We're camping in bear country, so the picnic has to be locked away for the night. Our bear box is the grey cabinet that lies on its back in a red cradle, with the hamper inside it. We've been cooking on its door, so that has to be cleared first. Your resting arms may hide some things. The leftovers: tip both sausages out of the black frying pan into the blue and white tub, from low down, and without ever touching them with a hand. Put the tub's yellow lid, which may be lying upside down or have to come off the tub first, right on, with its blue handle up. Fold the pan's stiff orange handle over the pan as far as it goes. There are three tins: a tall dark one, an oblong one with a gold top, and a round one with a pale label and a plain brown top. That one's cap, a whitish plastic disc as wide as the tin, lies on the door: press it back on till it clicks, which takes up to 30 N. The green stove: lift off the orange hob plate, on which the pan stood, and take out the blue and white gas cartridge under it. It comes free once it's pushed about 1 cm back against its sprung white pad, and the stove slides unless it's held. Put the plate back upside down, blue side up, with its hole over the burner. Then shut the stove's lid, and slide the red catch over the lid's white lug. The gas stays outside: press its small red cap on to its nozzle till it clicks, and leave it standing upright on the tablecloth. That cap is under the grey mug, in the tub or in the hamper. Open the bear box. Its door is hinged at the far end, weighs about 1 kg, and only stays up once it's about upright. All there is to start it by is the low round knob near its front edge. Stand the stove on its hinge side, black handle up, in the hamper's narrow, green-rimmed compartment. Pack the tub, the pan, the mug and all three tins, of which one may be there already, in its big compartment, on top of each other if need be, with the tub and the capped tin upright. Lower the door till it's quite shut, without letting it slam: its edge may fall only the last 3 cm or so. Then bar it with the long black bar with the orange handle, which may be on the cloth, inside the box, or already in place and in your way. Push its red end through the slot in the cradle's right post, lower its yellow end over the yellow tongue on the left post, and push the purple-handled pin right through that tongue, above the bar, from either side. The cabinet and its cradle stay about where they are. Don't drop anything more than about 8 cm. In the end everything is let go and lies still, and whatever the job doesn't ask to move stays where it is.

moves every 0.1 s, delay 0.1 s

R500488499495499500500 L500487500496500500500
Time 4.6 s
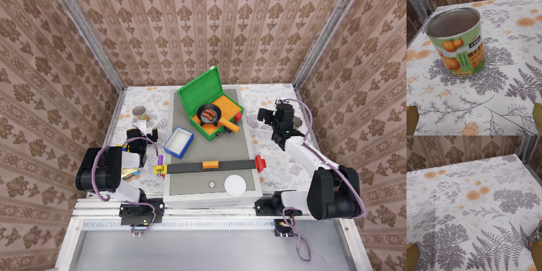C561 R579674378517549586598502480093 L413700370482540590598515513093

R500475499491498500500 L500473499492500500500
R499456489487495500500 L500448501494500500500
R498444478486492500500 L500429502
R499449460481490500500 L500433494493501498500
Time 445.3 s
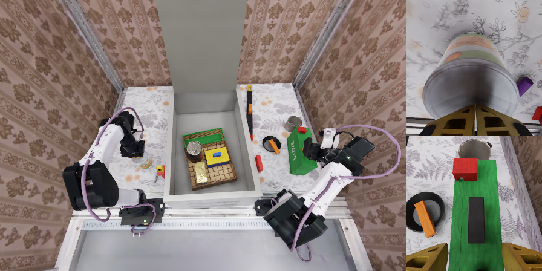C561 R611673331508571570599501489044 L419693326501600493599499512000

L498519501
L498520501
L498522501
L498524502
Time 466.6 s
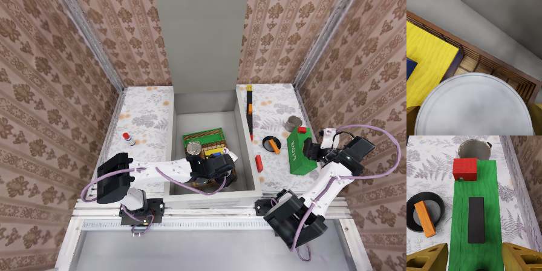C561 R611673331508571570599501489044 L517695311541584536567499426087

L497480498499500505500
L495466500500499503505
L489458503500498502505
L486467502500498502500
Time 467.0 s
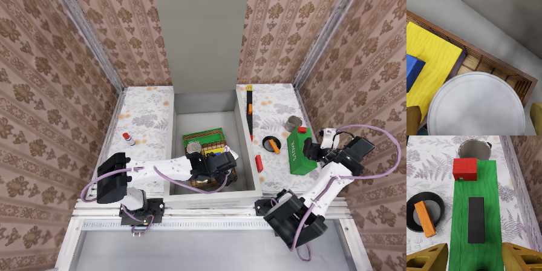C561 R611673331508571570599501489044 L517690311538585536567501426090

L477465504501496502500
L470463508502495501500
L464459512502493501500
L472465511502494500500
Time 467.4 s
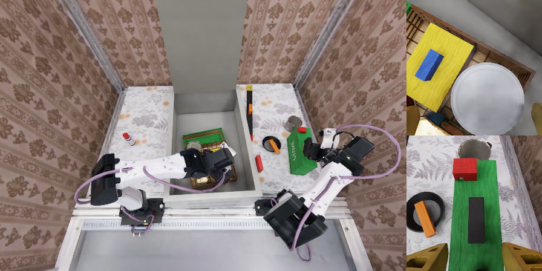C561 R611673331508571570599501489044 L512682312536586537569503427091

L471464510503494500500
L469466509502494501500
L463461511502493501500
L471465509502495500500
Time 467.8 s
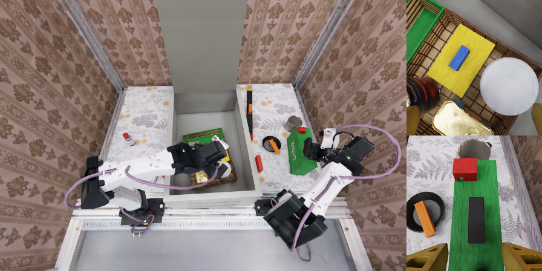C561 R611673331508571570599501489044 L504674315534585541573504432091

L469467508503495500500
L465470508502495501500
L459467511502494501500
L467470508502496500500
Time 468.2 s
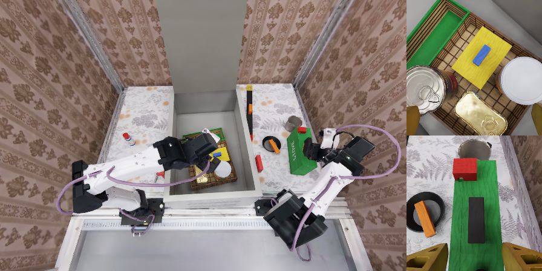C561 R611673331508571570599501489044 L496666319531584544577505437091

L466471507502496500500
L462474506502496501500
L456473509501495500500
L466476504501497500500
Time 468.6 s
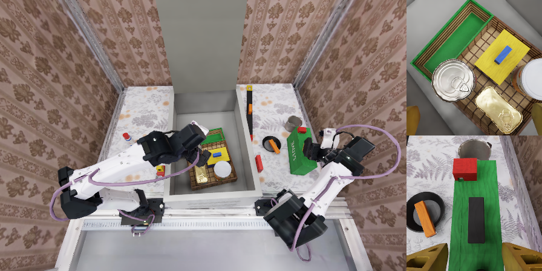C561 R611673331508571570599501489044 L486660323528583548582505443091

L466477502501498499500
L465481501499498499500
L456481505499496499500
L467483500
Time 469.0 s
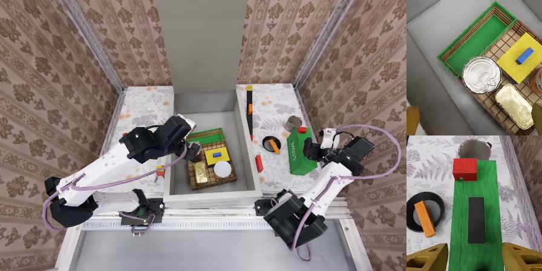C561 R611673331508571570599501489044 L475655327525582552586506450091

L470484498499500498500
L468485498498500498500
L459485502498497498500
L471486498
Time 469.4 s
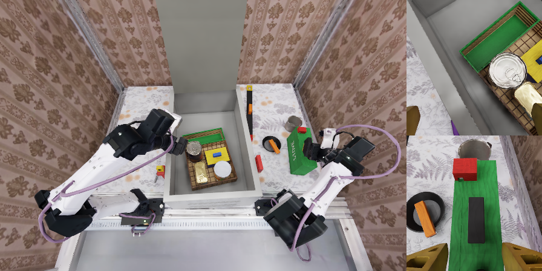C561 R611673331508571570599501489044 L463652330520582554590506457091

L473486496499501497500
L472486497498501497500
L462485501499498497500
L475485497500501497500
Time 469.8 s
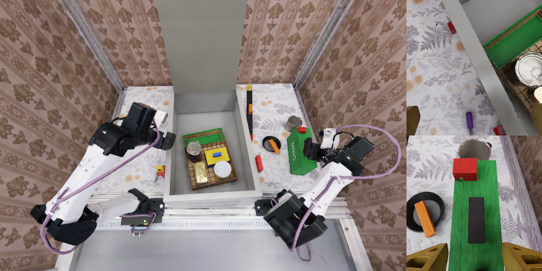C561 R611673331508571570599501489044 L451650333516582554594505465091

L478486495500503496500
L476485496500502496500
L466483500500498496500
L479485497501501497500
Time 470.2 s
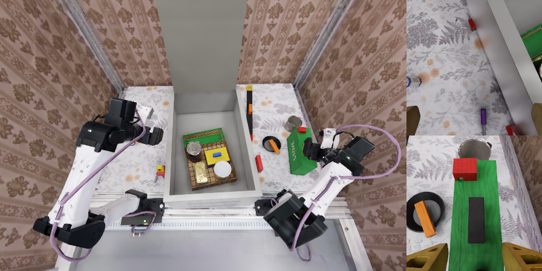C561 R611673331508571570599501489044 L439648335512583555596504473091

L483487498500502497500
L483490499499502497500
L478489502499499496500
L482490502499500496500
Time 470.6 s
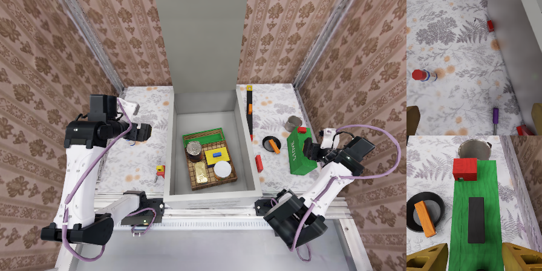C561 R611673331508571570599501489044 L428645337508582557598504481091

L493492500499503496500
L496493499500503496500
L497493499500503496500
L497493499500502497500
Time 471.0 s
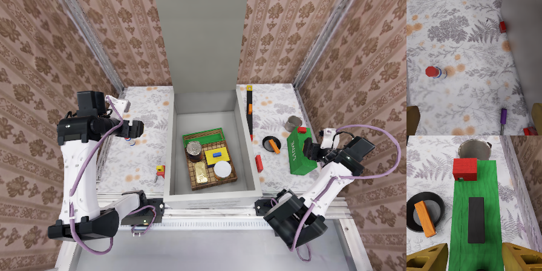C561 R611673331508571570599501489044 L422644338505582557599503486091

L498492500500502497500
L500493500500502497500
L499493500500502496500
L499493499500502496500
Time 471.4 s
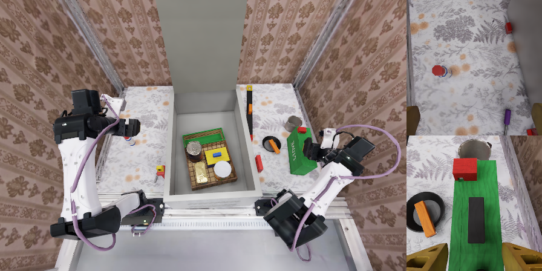C561 R611673331508571570599501489044 L419643339504582556599504488091

L499493499501502496500
L503493499501503496500
L506494498501504496500
L508494498501504497500
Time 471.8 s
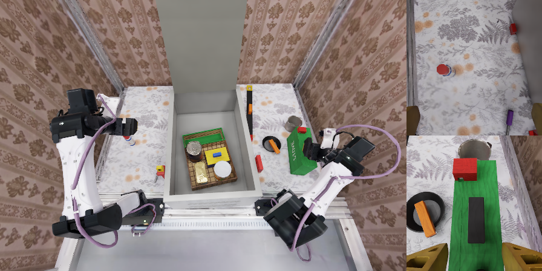C561 R611673331508571570599501489044 L416643339503582557600503491091

L508494498500504497500
L507494498500504497500
L507494498500504497500
L507496498500503497500
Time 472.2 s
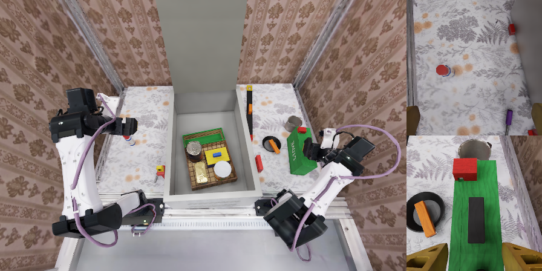C561 R611673331508571570599501489044 L417642339504582557599503489091

L505499498500502498500
L503500499
hold
hold
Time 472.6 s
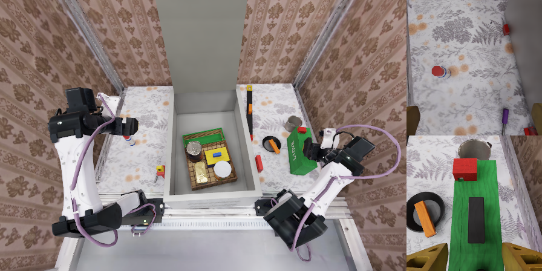C561 R611673331508571570599501489044 L418642339507582557599500487091

hold
hold
R501505506500502499500
R502510510501503499500
R504514514501503499500
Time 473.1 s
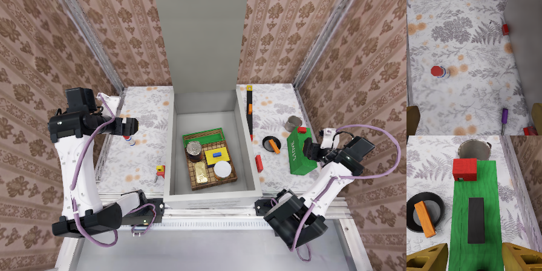C561 R610673331508571570599501489044 L418642339507582556599500487091

R507515514501504499500
R509511513501504498500
R509510512501503499500
R508509510500503499500
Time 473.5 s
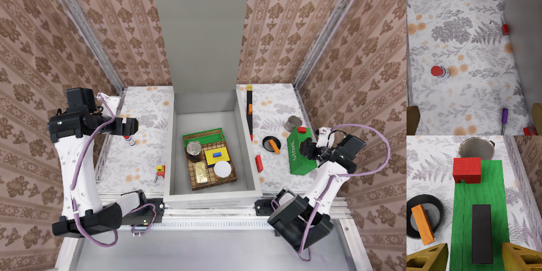C561 R610677335508571570599501488044 L418642339507582556599500487091

R507509509500503499500
R506509508
R506509507
R506509508
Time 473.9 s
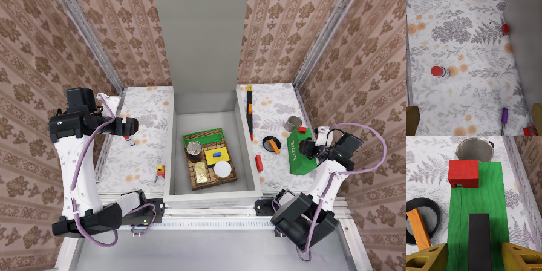C561 R611679337508571570599501488044 L418642339507582556599500487091

R505508506
R504506505
R504504503
R504504502
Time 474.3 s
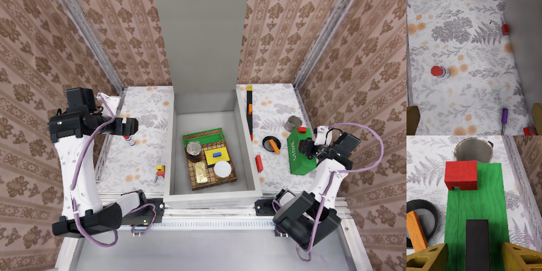C561 R611680338508570571599501487044 L418642339507582556599500487091

R503504502
R503504502
R503504501
R502502501
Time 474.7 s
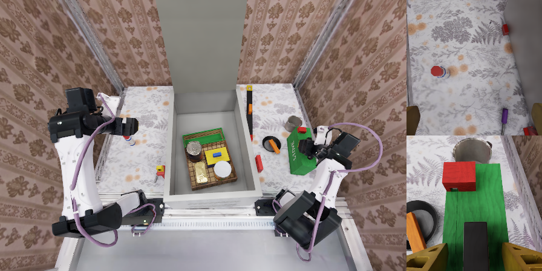C561 R612681339509570570599500487044 L418642339507582556599500487091

hold
hold
hold
hold
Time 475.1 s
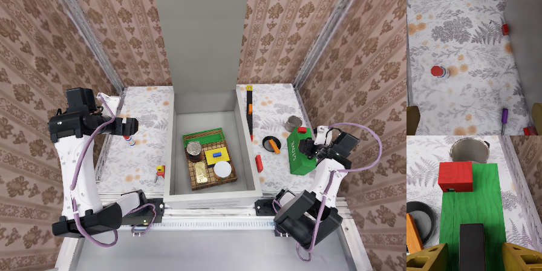C561 R612681339510570570599500486044 L418642339507582556599500487091

hold
R500501499499499501460
R500501499499499501460
R499500499500499501480
R499500499499499501485
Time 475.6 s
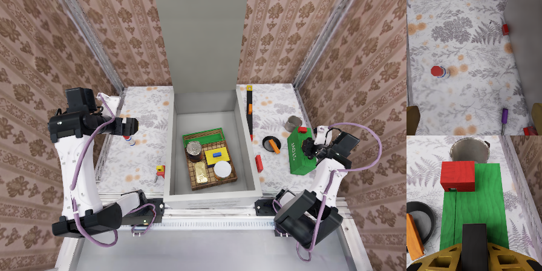C561 R612681339510570570599500486016 L418642339507582556599500487091

R499500499499499501485
R499500499500499501485
R499491500499500501490
R498482500
R493473500499498501490
R489465500500496500490
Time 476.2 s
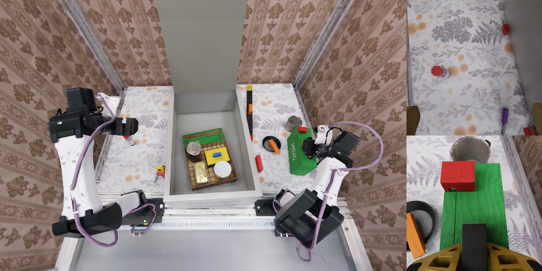C561 R612681339509572569599502486016 L418642339507582556599500487091

R485461503503494498490
R482458506505492496490
R481457507507491495490
R479456506508491494490
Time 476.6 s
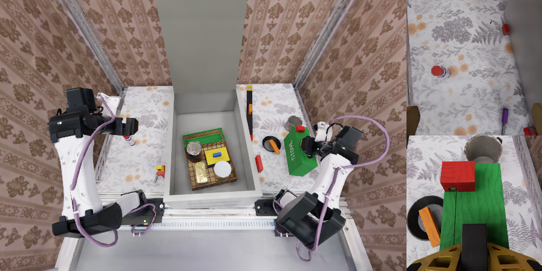C561 R607676338503576565599505490016 L418642339507582556599500487091

R479453506509491494490
R479452506510491493490
R479452505509491494490
R479453505509491494490
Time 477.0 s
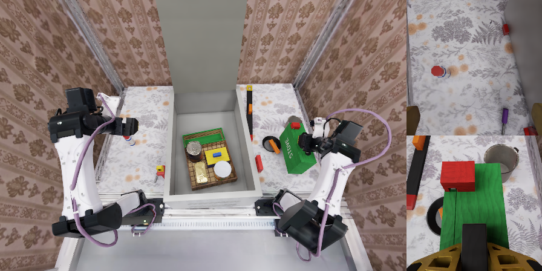C561 R601669339498575566600505498016 L418642339507582556599500487091

R479454504509491494490
R479454504510491495490
R479455503510491495490
R478454503510491495490
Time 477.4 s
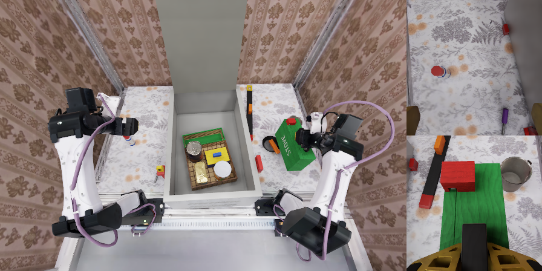C561 R595662339492575566600504507016 L418642339507582556599500487091

R477454503510491495490
R477454503510491495490
R478455502510492496490
R480457502509493496490
